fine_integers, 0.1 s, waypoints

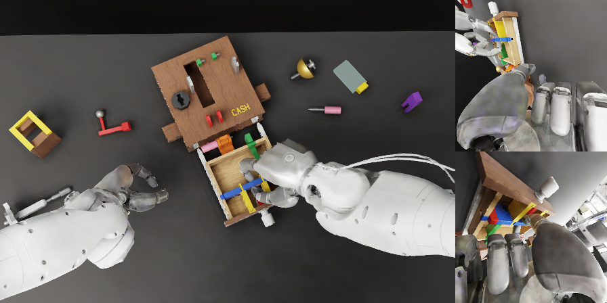R 419 -69 44, -5 39 -92, -97 -25 -5, 8, tips -45 -83 191, -41 -97 189, -23 -75 100, -5 -78 94, 15 -85 83. L 429 107 52, -5 -61 -79, 64 59 -50, 20, tips -40 83 194, -39 110 193, -17 77 102, 2 78 96, 21 80 84. Camera 260 -6 1026, 23 -3 -97, -11 -99 0
41945,-6910,4405,-22489,17135,4107,842,-4455,-8300,19071,-4114,-9749,18925,-2326,-7502,9971,-455,-7819,9434,1501,-8514,8339,42947,10703,5224,9880,26410,-9307,2028,-4022,8252,19375,-3910,11001,19323,-1696,7663,10211,190,7846,9562,2144,8018,8438

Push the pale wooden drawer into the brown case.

42248,-6795,4378,-22505,17211,4198,0,-4462,-8287,19080,-4135,-9806,18956,-2326,-7502,9970,-456,-7820,9434,1501,-8514,8339,43045,10612,5235,9889,26431,-9291,2287,-4003,8290,19356,-3894,10953,19302,-1689,7652,10224,190,7846,9561,2140,8023,8433
